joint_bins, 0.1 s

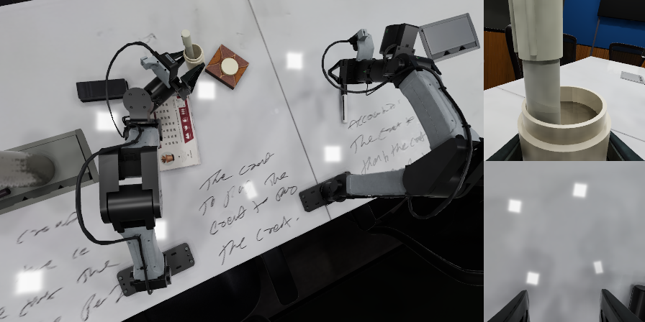R joints -25 94 67 -43 -12 -12, 347 -410 97, 40 5 -92, -17 -98 -13, 49. L joints -17 136 69 78 49 -19, 481 6 132, 39 -91 13, -91 -37 18, 49. Camera 210 136 775, -2 -23 -97, -35 -91 22

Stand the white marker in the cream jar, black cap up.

122 136 135 122 133 128 131 128 128 128 128 128 128 17
